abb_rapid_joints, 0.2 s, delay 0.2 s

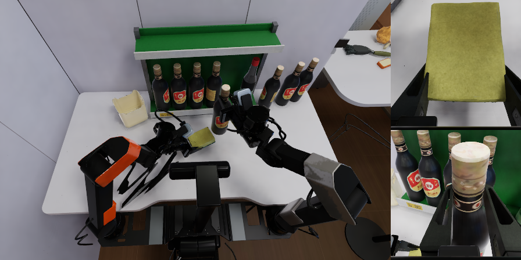R joints 40 87 -54 -28 -18 3, 346 -98 297, 93 37 -8, 37 -93 0, 28. L joints -41 113 -42 -42 -21 11, 305 -12 65, 38 -80 -46, -90 -43 0, 64. Camera -131 23 838, 54 -3 -84, -2 -100 2
T_ROB_R: MoveAbsJ [40.0,87.2,-53.9,-28.1,-18.0,3.0], vmax, fine, tool0;
T_ROB_R: g_MoveTo 27.8;
T_ROB_L: MoveAbsJ [-40.7,112.5,-42.3,-41.8,-21.1,10.6], vmax, fine, tool0;
T_ROB_L: g_MoveTo 63.6;

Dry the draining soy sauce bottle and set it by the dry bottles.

T_ROB_R: MoveAbsJ [41.2,86.3,-56.4,-29.5,-21.2,3.2], vmax, fine, tool0;
T_ROB_R: g_MoveTo 0.0;
T_ROB_L: MoveAbsJ [-43.8,115.5,-64.8,-18.1,-18.3,11.4], vmax, fine, tool0;
T_ROB_L: g_MoveTo 23.5;
